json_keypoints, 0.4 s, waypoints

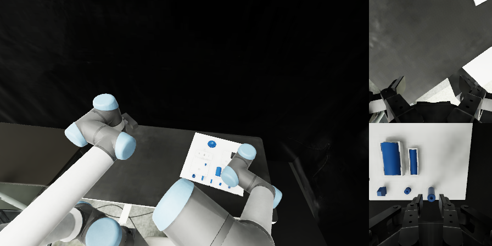R 303 -320 85, 0 0 -100, -27 -96 0, 27. L 336 247 307, 3 0 -100, -68 -74 -2, 85. Camera -127 -43 964, 70 1 -71, 3 -100 3
{"right": {"points": [302.8, -319.8, 204.8, 308.9, -297.0, 84.8, 296.2, -342.7, 84.8]}, "left": {"points": [332.3, 246.1, 426.6, 300.0, 207.9, 305.6, 371.0, 285.1, 307.7]}}

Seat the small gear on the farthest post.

{"right": {"points": [307.0, -304.8, 219.8, 313.2, -281.8, 99.8, 300.8, -327.6, 99.8]}, "left": {"points": [332.3, 246.1, 426.5, 300.0, 207.9, 305.5, 370.9, 285.2, 307.6]}}
